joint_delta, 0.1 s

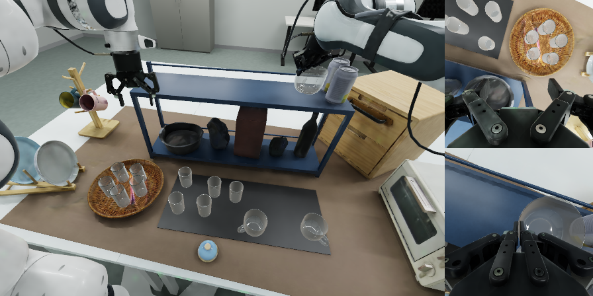R joints 15 13 7 -76 0 118 -1, 679 -108 437, 46 20 -87, 41 -91 0, 5. L joints 2 -5 -3 -96 -1 81 -19, 481 407 349, -16 -3 -99, -35 94 3, 88. Camera -36 26 700, 72 13 -68, 19 -98 2

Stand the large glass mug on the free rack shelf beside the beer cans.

R497511497501501508500495
